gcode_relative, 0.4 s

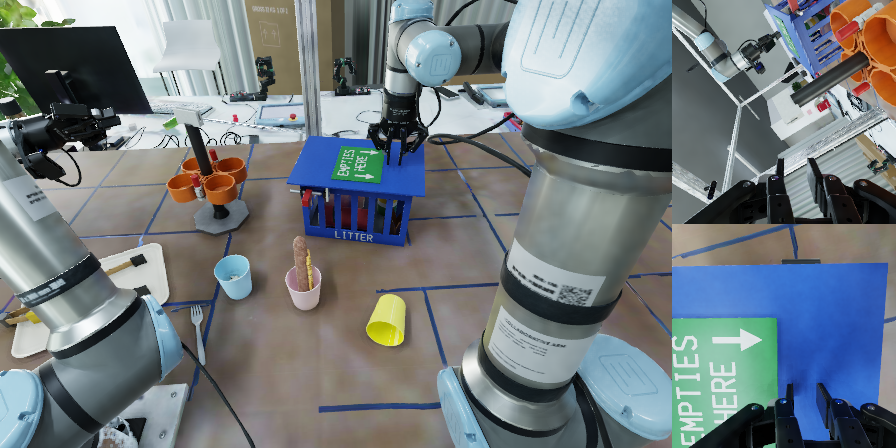R 542 -198 209, 0 0 -100, -24 -97 0, 26. L 586 434 327, 37 -93 3, 52 18 -84, 22. Camera -144 -25 651, 73 -3 -68, -6 -100 -2

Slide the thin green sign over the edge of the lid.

T1 G91 G1 X1.7 Y21.9 Z-1.7 A0.0 B0.0 C0.0 S25.8
T2 G91 G1 X0.0 Y0.0 Z0.0 A0.0 B0.0 C0.0 S21.9
